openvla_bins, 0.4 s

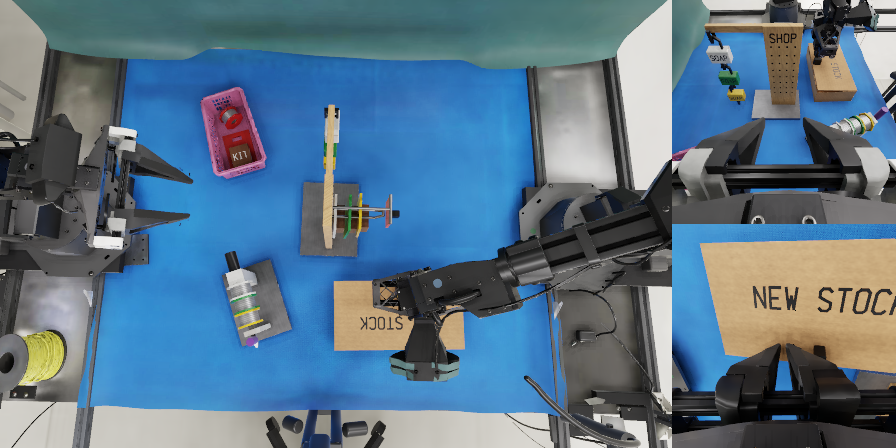R 147 122 690, 17 18 97, -99 4 16, 4. L -212 -37 536, 90 11 43, -3 98 -19, 42. Camera 771, 1 -19 -98

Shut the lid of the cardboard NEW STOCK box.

128 130 136 128 128 128 72 128 128 128 128 128 128 165
